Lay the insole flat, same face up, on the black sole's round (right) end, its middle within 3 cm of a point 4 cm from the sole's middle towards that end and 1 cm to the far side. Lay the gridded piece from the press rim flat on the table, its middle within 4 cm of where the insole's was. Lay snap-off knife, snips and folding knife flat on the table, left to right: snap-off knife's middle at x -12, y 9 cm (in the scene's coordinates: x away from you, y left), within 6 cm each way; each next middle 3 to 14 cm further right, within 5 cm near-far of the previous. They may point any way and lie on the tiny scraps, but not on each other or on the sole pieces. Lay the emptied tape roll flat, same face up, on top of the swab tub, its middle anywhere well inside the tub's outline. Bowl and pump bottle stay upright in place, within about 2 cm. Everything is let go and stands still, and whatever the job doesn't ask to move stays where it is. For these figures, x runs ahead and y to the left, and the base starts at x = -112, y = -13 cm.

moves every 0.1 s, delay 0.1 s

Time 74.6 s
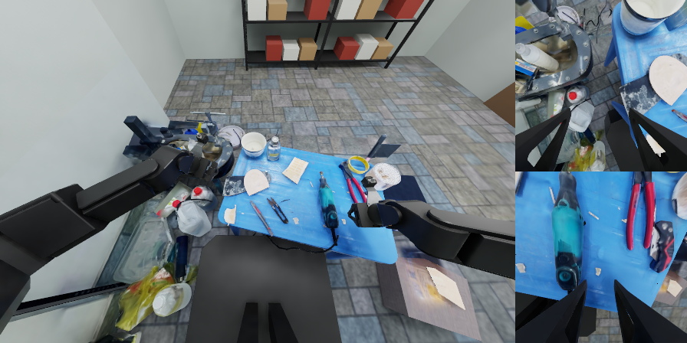C560 R587625280500597523600499504041e644543244 L454620322517591539592500461086e387567254

R545495504506510497500
R543495503505510498500e509472479
R543496504505510499505e507473482
R544498504505511498505
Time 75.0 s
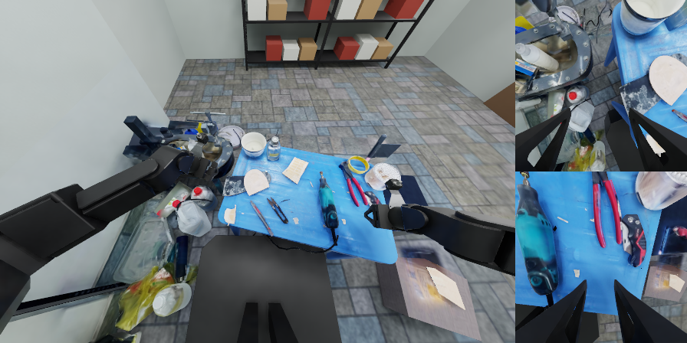C560 R600625279502596528600501490041e648533236 L454620322517591539592500461086e387567254

R532496506504507496500
R526499507504505497500
R523502508505506500500
R529503505503507498500
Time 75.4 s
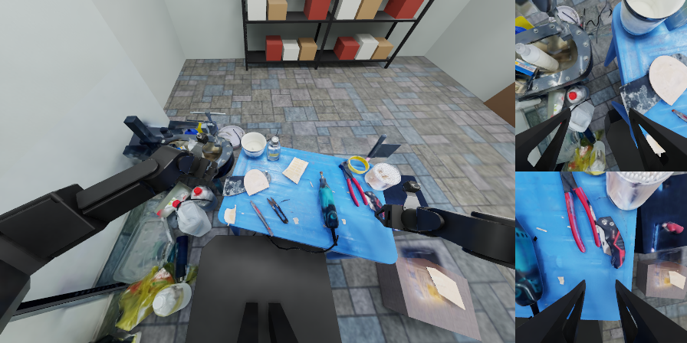C560 R610626279505595531598502480044e649527233 L454620322517591539592500461086e387567254

R524499507503504497500
R514501508503502498500
R510504508
R509505508
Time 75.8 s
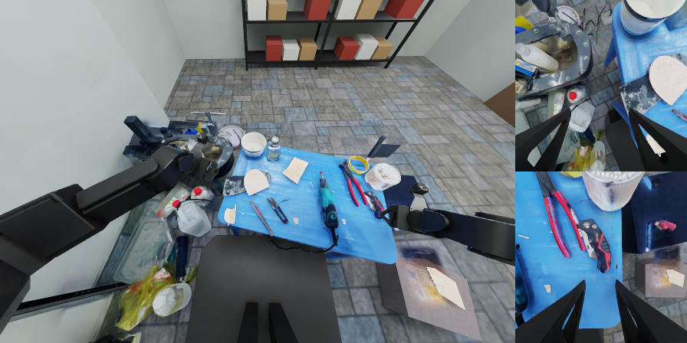C560 R617629279508594532597500475044e649526233 L454620322517591539592500461086e387567254

R506505508
R505504507
R506504507
R505504507
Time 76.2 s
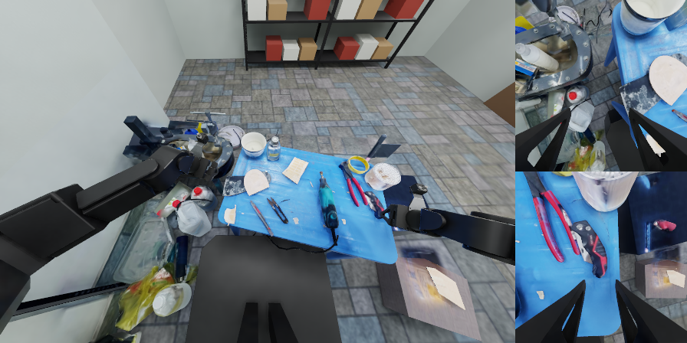C560 R618631280508594533597501474044e649527233 L454620322517591539592500461086e387567254

R505503507
R504501506
R503499506
R502497505
